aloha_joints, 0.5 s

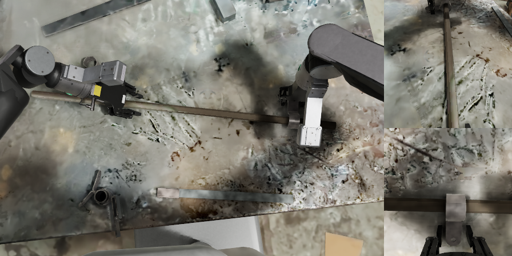R joints 92 58 -118 -95 -19 -37 59, 393 -283 18, 0 0 -100, 21 98 0, 38. L joints -66 43 91 -70 -33 -4 -64, 433 105 14, -14 -65 -75, -98 22 0, 39. Camera 139 -37 873, 24 1 -97, -10 -99 -4
[-1.152, 0.750, 1.581, -1.215, -0.584, -0.066, -1.118, 0.55, 1.614, 1.004, -2.052, -1.650, -0.338, -0.645, 1.032, 0.54]

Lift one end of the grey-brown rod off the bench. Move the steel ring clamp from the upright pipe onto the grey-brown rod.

[-1.168, 0.767, 1.577, -1.234, -0.592, -0.054, -1.138, 0.56, 1.651, 1.017, -2.044, -1.670, -0.293, -0.652, 1.079, 0.55]
